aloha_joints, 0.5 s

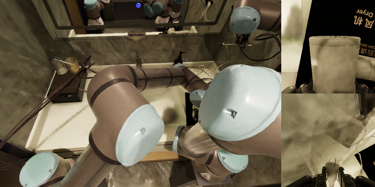R joints 64 -102 106 -114 -113 -77, 445 -525 377, 13 -49 -86, -70 57 -42, 26. L joints -150 -133 -73 -66 84 -240, 224 -371 40, -13 -1 -99, 1 -100 1, 66. Camera -115 9 777, 60 -5 -80, -7 -100 1
[-2.617, -2.328, -1.282, -1.159, 1.462, -4.189, 0.75, 1.111, -1.787, 1.844, -1.993, -1.966, -1.348, 0.30]

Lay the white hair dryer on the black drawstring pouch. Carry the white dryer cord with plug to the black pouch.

[-2.617, -2.338, -1.289, -1.148, 1.461, -4.190, 0.30, 1.114, -1.789, 1.859, -2.011, -1.972, -1.341, 0.00]
